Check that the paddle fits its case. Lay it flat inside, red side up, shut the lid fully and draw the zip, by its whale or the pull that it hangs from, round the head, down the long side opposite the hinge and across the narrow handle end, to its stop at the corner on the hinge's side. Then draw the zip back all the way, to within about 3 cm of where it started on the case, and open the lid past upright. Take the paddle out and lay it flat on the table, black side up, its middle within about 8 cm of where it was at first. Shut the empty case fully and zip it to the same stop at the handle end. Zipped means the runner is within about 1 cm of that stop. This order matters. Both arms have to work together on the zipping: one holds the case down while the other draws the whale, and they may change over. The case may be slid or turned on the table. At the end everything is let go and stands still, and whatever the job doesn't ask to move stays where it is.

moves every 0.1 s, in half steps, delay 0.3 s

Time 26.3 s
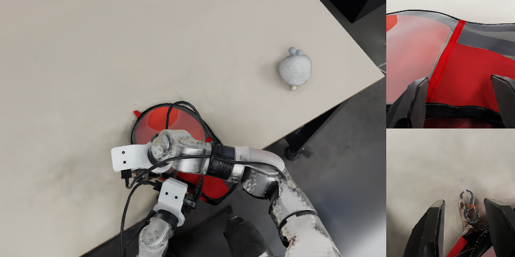C570 R465702295446584488483503598030e529659285 L497701296539536585592495460051e472685212

R502518501 L505524489490502501500
R506514502 L505522489490502501500
R511512502 L505522489490502501500
R509510501 L505524489490502501500
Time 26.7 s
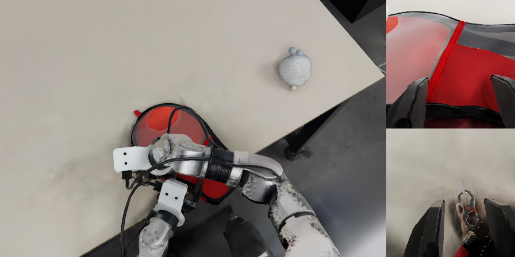C570 R465706295445583490486502599030e528662283 L497701296539535585592495460051e472685211

R511508502499502497470 L505524489490502501500
R508508503499502497470 L505524489490502501500
R503502499500500500484 L505524489490502501500
R502502494497500501493 L505524489489502502500
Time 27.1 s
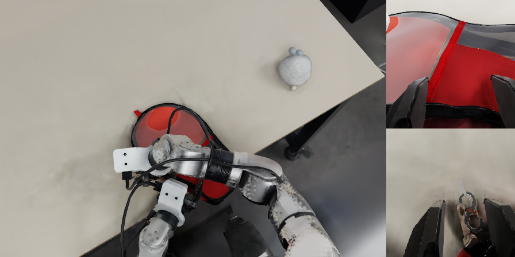C570 R465707295445583491486502599023e528662283 L497701296539535585592495460051e472685211

R500502493497498501493 L505524489489502502500
R500502493497498501493 L505524489489502502500
R500502493 L505524489489502502500
R500502496 L505524489489502502500
